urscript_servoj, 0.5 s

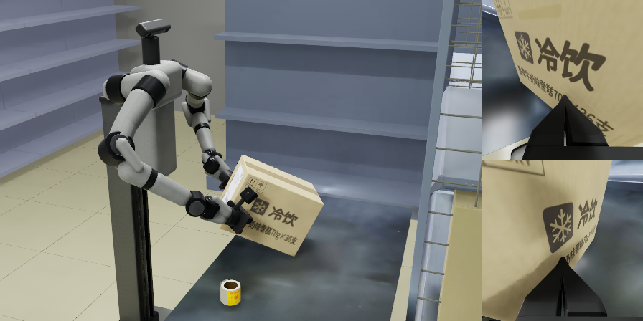R joints -11 62 -47 -104 45 -1 -32, 377 -99 158, 30 84 -45, 82 -47 -33, 0. L joints 26 65 -38 -130 41 -13 13, 299 78 149, 79 -48 -39, -32 -86 41, 0. Camera 923 -1650 967, -33 88 -34, 94 35 0
servoj([-0.1916, 1.0866, -0.8268, -1.8215, 0.7859, -0.0167, -0.5562]) # right
rq_move(255) # right
servoj([0.4456, 1.1347, -0.6618, -2.2677, 0.7187, -0.2315, 0.2309]) # left
rq_move(255) # left

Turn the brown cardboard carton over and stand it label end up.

servoj([-0.1658, 1.3212, -0.9593, -2.1870, 0.9310, -0.1077, -0.1699]) # right
servoj([0.2659, 1.4028, -0.6331, -2.4294, 0.9050, -0.1377, 0.0548]) # left
